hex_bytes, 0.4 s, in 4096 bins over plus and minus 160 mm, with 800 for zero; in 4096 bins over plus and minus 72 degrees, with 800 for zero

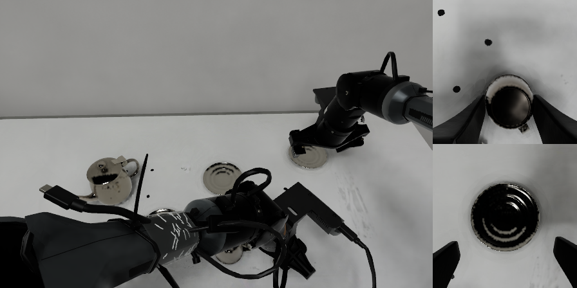R 222 481 428, -4 96 29, 99 0 15, 99. L 109 516 225, 30 93 23, 60 0 -80, 52. Camera 538, -2 73 68, 100 2 0

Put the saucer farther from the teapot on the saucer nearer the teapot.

7CD80B9687FD80180A0018018047BE800800800467
